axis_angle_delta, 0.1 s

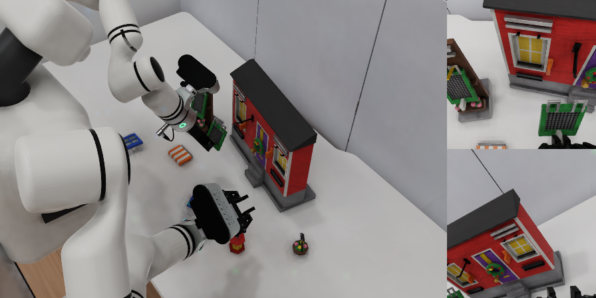R 303 -160 161, 86 21 -46, -5 -87 -50, 22. L 358 43 129, 47 9 -88, 5 -100 -7, 6. Camera -104 -627 989, 41 54 -73, 80 -60 0

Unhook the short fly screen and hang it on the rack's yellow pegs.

right position: 0.0 0.0 0.0; gripper: 2.2
left position: 0.2 3.7 0.0; rotation: -0.12 -0.45 0.88 2.3; gripper: 0.2
